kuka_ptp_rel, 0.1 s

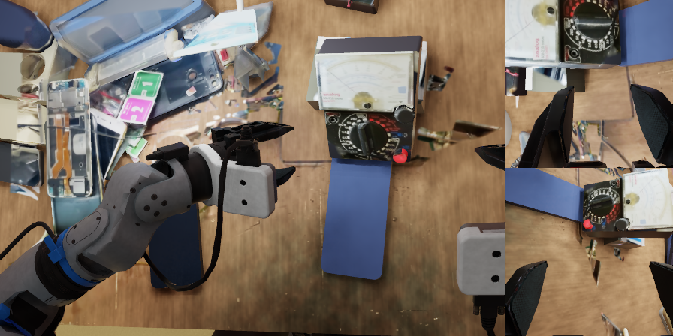R joints 15 -80 -1 -9 20 -27 43, 226 -201 137, 42 64 -64, 85 -3 53, 81. L joints -38 44 -47 -25 11 38 -43, 282 1 82, 38 -62 -69, -85 6 -52, 44. Camera 153 -194 712, 16 34 -93, 6 -94 -33

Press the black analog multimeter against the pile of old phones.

R: GRIP(81.7)
L: PTP_REL {A1 2.33, A2 4.56, A3 5.42, A4 -3.43, A5 -4.39, A6 -0.84, A7 -2.57}
L: GRIP(81.4)
